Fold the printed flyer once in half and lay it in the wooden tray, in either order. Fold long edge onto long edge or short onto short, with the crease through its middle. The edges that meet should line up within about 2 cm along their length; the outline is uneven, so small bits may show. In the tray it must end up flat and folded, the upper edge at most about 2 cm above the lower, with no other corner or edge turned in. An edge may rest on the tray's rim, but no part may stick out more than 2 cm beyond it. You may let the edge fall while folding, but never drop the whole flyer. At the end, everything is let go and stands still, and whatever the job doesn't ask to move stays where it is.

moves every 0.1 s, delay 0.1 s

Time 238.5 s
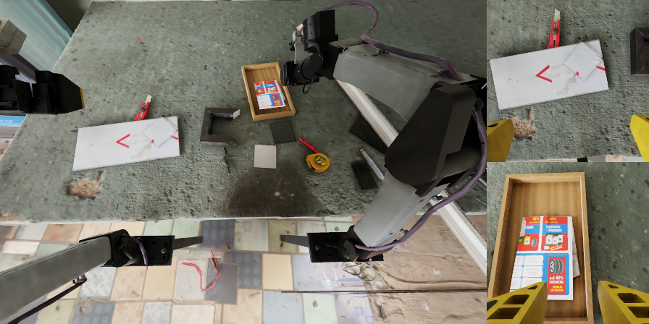C567 R543609376489576564599500517040 L412563311499586551600500503094

R501503499
R501502499
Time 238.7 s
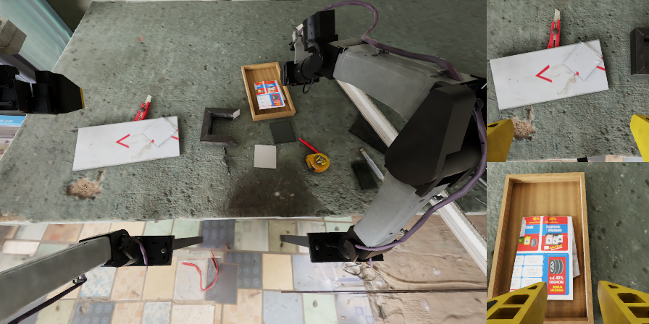C567 R543609376489576564599500517040 L412563311499586551600500503094

R501503499
R501502499
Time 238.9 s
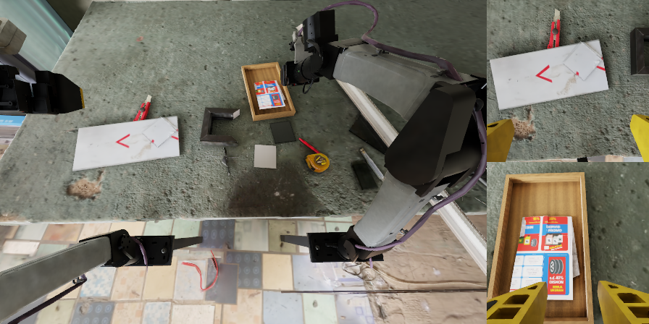C567 R543609376489576564599500517040 L412563311499586551600500503094

R501502499
R500502499
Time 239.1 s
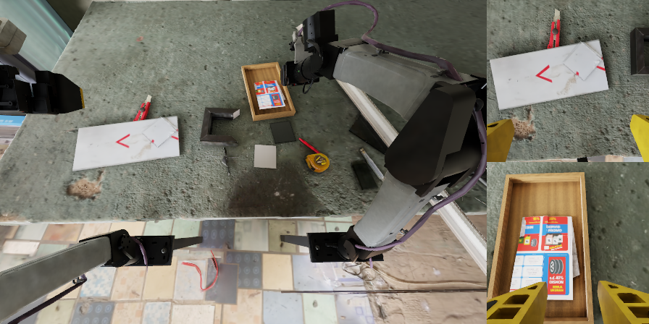C567 R543609376489576564599500517040 L412563311499586551600500503094

R500502499
R500502499
R501502499
R500502500
done
